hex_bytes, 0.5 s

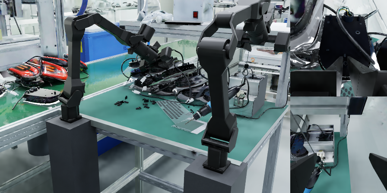R 414 198 1084, 46 62 63, 81 0 -59, 85. L 98 340 1417, 73 60 33, 66 -47 -59, 5. Camera 489, 0 32 95, 100 0 0

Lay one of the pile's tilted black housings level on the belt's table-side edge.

8008008008008008000197D98C66FB82C7E484FFFF
